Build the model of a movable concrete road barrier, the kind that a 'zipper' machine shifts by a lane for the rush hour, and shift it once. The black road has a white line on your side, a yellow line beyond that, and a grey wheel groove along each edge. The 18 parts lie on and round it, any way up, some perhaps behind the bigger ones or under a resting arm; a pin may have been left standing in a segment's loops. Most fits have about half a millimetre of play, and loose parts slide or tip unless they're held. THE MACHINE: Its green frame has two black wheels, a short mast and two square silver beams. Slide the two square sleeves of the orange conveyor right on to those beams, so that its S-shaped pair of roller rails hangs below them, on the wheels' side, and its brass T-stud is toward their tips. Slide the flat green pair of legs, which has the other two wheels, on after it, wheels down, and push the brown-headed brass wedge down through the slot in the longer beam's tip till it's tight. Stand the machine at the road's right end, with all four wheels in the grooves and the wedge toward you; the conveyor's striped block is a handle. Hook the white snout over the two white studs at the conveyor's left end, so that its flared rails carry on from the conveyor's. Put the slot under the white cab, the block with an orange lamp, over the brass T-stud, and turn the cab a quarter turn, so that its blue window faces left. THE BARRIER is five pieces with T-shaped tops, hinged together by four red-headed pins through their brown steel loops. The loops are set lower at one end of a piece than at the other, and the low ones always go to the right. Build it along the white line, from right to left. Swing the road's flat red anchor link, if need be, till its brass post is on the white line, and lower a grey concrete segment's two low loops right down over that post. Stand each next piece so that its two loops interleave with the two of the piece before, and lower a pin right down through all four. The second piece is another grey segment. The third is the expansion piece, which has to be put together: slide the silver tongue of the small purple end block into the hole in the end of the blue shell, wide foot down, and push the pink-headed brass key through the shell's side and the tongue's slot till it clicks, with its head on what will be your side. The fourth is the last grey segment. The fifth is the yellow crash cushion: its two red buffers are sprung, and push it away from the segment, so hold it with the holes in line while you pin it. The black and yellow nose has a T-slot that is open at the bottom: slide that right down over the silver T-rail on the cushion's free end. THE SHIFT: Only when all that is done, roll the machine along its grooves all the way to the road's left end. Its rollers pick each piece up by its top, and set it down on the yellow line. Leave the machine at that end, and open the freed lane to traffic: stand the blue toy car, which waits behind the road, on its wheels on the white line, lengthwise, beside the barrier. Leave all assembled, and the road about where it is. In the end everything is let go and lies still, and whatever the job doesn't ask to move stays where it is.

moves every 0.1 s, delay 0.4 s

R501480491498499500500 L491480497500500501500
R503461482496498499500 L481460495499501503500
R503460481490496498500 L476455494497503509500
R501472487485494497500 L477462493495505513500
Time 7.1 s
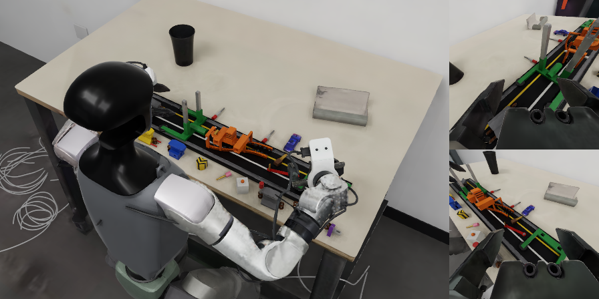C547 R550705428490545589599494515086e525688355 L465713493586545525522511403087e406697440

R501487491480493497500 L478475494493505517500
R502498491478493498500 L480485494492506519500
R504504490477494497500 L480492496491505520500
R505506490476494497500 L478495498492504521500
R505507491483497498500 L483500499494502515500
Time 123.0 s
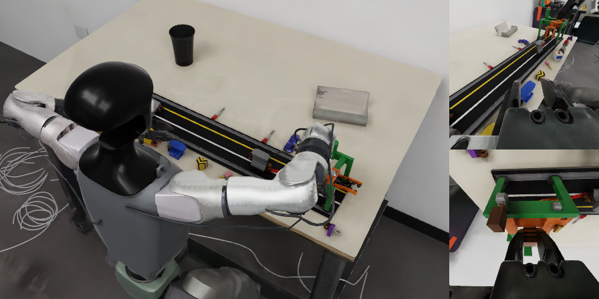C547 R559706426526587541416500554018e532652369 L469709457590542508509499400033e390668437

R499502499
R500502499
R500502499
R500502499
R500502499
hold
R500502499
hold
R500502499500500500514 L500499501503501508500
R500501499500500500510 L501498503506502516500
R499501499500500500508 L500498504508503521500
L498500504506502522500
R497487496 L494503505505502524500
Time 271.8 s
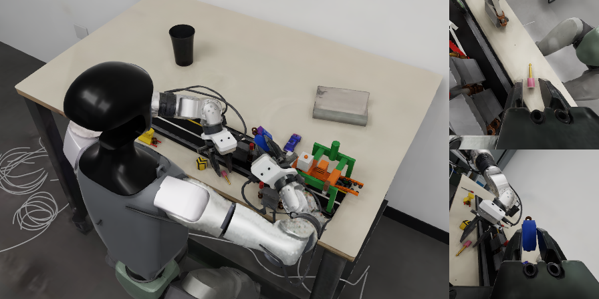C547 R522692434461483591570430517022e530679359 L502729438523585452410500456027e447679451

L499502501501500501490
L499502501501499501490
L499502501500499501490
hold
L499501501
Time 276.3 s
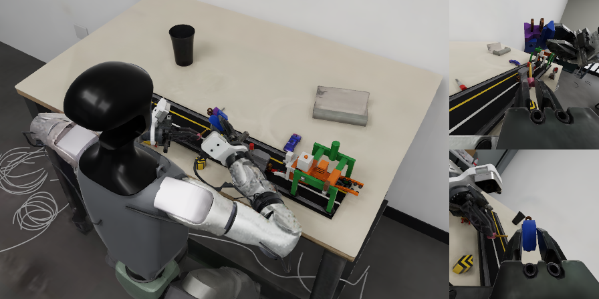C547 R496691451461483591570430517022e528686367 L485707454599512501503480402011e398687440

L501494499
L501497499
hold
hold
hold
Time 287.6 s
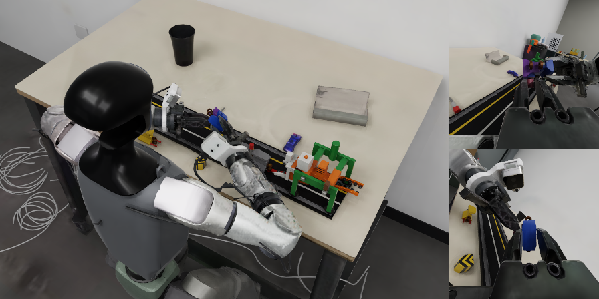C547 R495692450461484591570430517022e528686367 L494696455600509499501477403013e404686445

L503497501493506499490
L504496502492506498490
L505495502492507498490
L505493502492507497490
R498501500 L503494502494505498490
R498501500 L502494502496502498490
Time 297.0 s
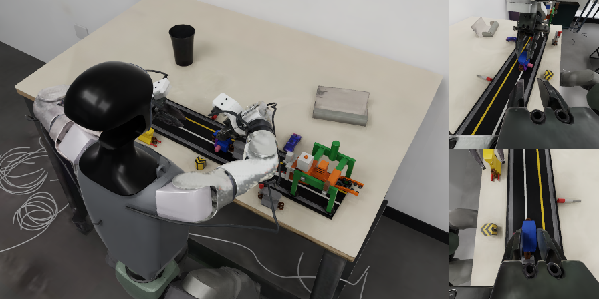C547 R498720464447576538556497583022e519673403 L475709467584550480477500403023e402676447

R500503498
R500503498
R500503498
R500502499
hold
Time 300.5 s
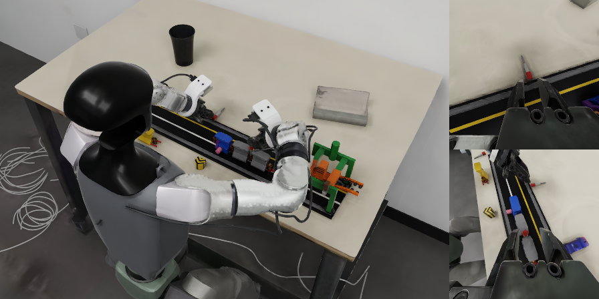C547 R520711452455567559579499562032e532670382 L491725492553572544564499424023e428686453

R500496501 L503497501497479503500
R501496501 L503495501499486501500
R500497501 L504495501500494500500e509504497
L504493501e505503498
L504495499
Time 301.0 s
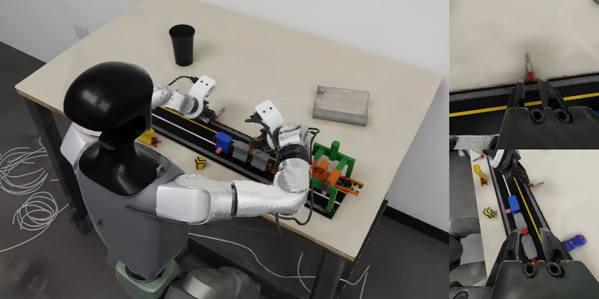C547 R520711452455566560579499561032e532670381 L491726493539576553580500440023e432688452

L503496500
L505496498
L504497498
L503497499
L503497499
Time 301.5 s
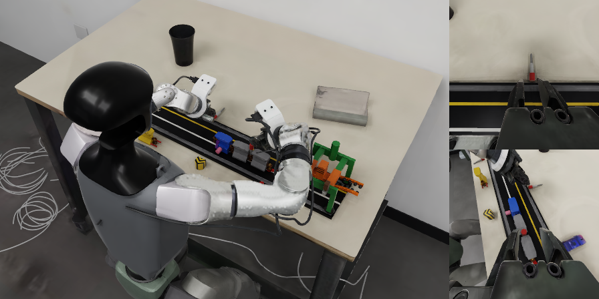C547 R520710452455565561580499560032e532670381 L491725493535576554584499446023e435690451

L502498500
hold
hold
hold
hold
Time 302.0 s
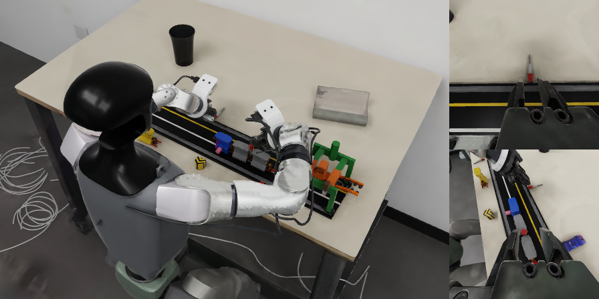C547 R520710452455565561580499560032e532670381 L492724493536576554583500445023e435690451

L501505501
L502509503
L502511504
L501510505
L501509504
L500509504
L500508504
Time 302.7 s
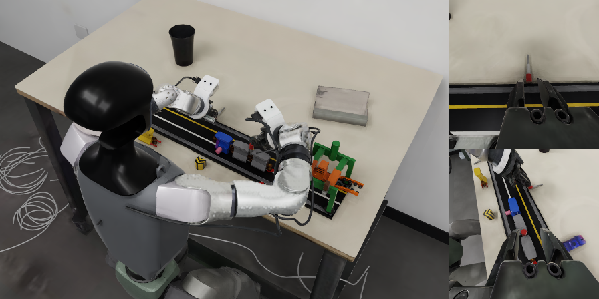C547 R520710452455565561580499560032e532670381 L493726493536576554583500444023e436690450

L500508504
L500505503
L500502502
hold
hold
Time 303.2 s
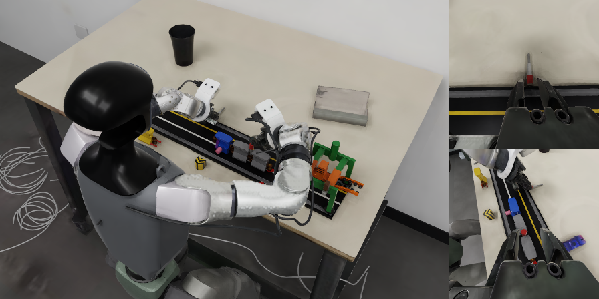C547 R520710452455565561580499560032e532670381 L493730494536576554583500444023e437690450

L499500501500500500478
L499500501500500500478
L499500501500500500490
L499500501500500500491
L499500501500500500491
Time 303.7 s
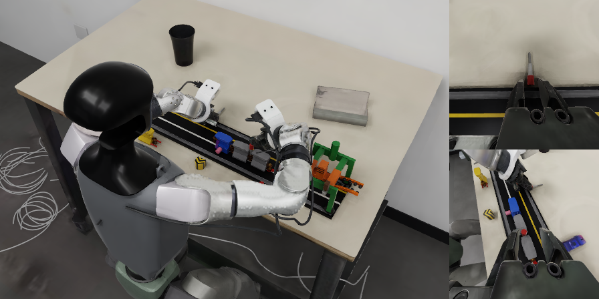C547 R520710452455565561580499560032e532670381 L493730495536576554583500445011e438690450

L499500501500500500491
hold
hold
hold
hold
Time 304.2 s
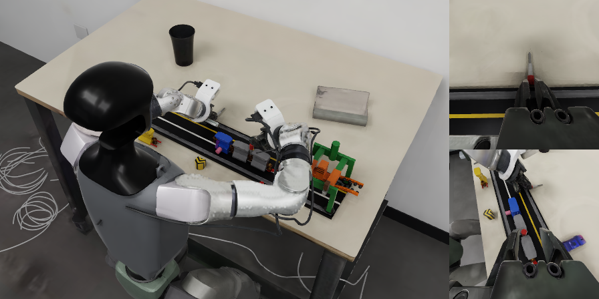C547 R520710452455565561580499560032e532670381 L493730495536576554583500444010e437690450

L501488497502502501491
L502475495503505502491
L505473488507511504491
L508479482509516504491
L507486481511519505491
L505491482511520506491
L503493484511520506491
L503493485511520506491
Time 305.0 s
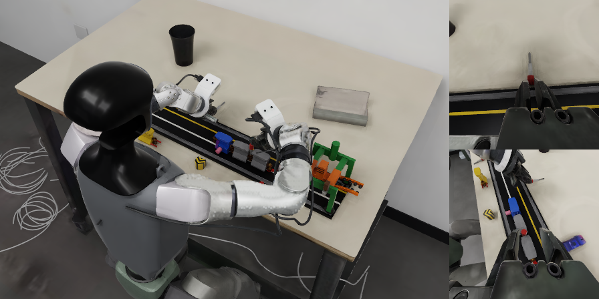C547 R520710452455565561580499560032e532670381 L494722493539573557577508437010e435688451

L503493486512520505491
L503493488512520505491
L503492489512521504491
L503491490512521504491
L503492490512520504491
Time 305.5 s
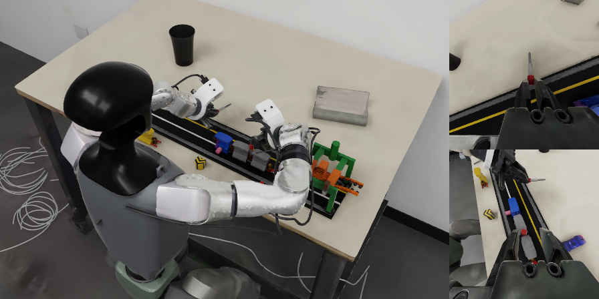C547 R520710452455565561580499560032e532670381 L495719487549567556554526420010e430686453

L503492489512520504491
L503492490512520504491
L502492491512520505491
L503493490512520505491
L502493491512520505491
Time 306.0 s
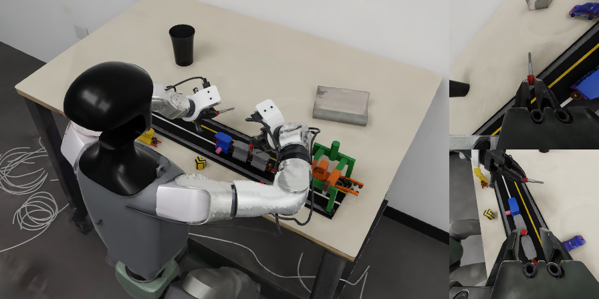C547 R520710452455565561580499560032e532670381 L496716483561562550526544414010e425681454

L502493491512520505491
L501493491512520505491
L502493491512520505491
L502493491513520505491
L502493491513519505491
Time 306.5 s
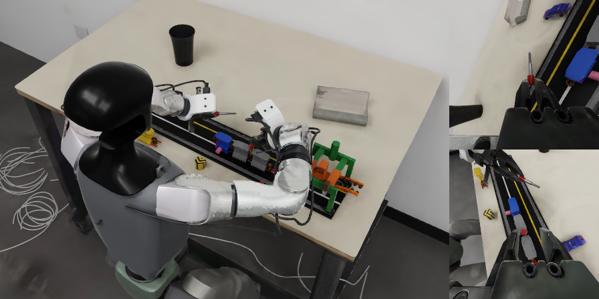C547 R520710452455565561580499560032e532670381 L496712480569559541496560420010e421676455

L501493491513519506491
L501493492513519506491
L501494492514519506491
L501495493514518506491
L500494494514517506491
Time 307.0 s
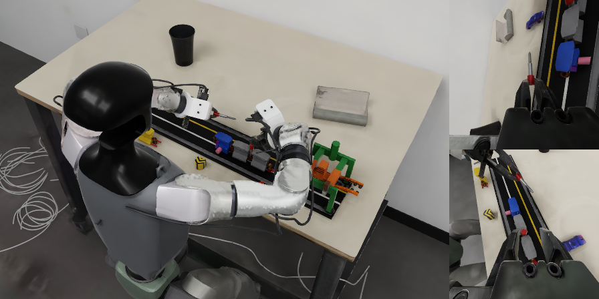C547 R520710452455565561580499560032e532670381 L496710476575559530469571437010e418672455

L501494494514517506491
L501494495515516507491
L501495495515516507491
L501495496515515506491e500499500
L501495496516515506491e501500500
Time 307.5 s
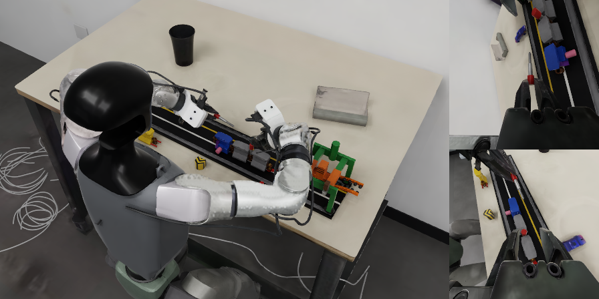C547 R520710452455565561580499560032e532670381 L497707471577561521448578465010e418668455

L503492497516515505491
L503493499511510503491
L503496500505505501491
L501499502
L502498502
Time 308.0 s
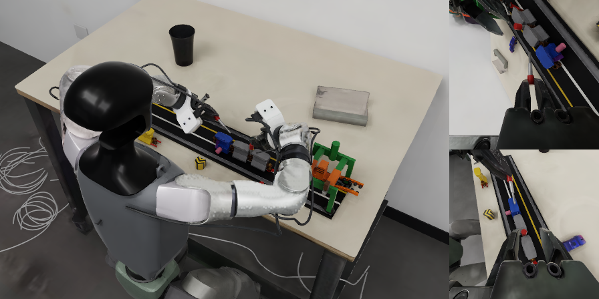C547 R520710452455565561580499560032e532670381 L497705468574565516434575498010e418666455

L502498503
L502498503
L501498502
L501498501
L501498500
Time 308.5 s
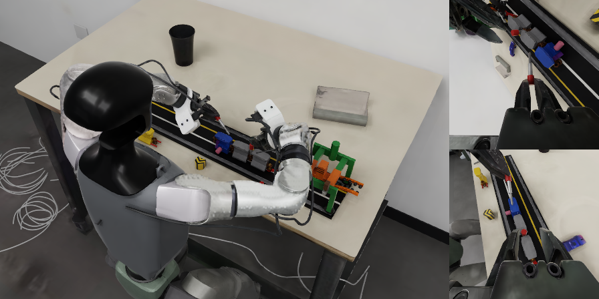C547 R520710452455565561580499560032e532670381 L497705467574566515433574505010e418665455

hold
hold
hold
L501499497505505502491
L502497495511510504491
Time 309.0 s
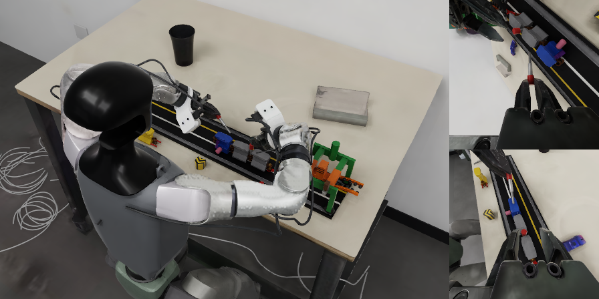C547 R520710452455565561580499560032e532670381 L498704467575565515434575505010e419665455

L503496493516515506491
L503498493518516507491
L503499493518515508491
L503499494519514508491
L503499494519514508491
L504499494519514507491
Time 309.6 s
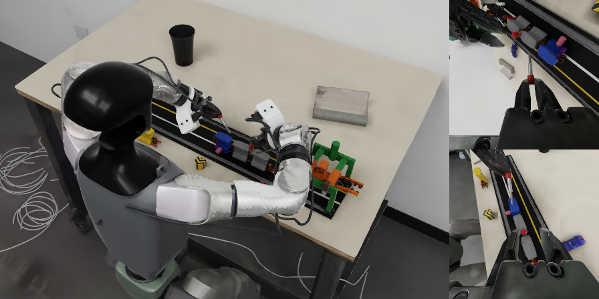C547 R520710452455565561580499560032e532670381 L499702465574566515433570525010e420664456

L504500493519514508491
L505500494519514508491
L505500494519514508491
L505500494519513508491
L505501495520512509491
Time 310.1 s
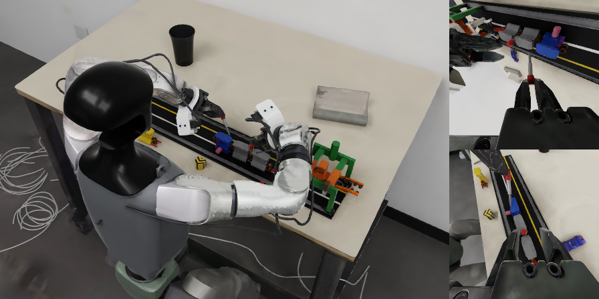C547 R520710452455565561580499560032e532670381 L501701463571568519435553555010e424661456

L506501494520512509491
L506502495520511510491
L506502496519510510491
L503502498514507507491
L501505500510504505491
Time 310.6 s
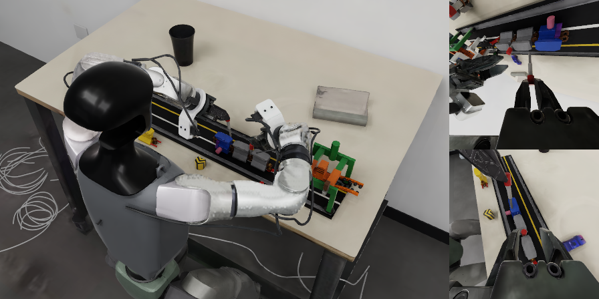C547 R520710452455565561580499560032e532670381 L504701460568569524445527579010e429658456

L500507503508502504491
L502508500507503504491
L502508501507503504491
L501505502506502503491
L499503504504501502491
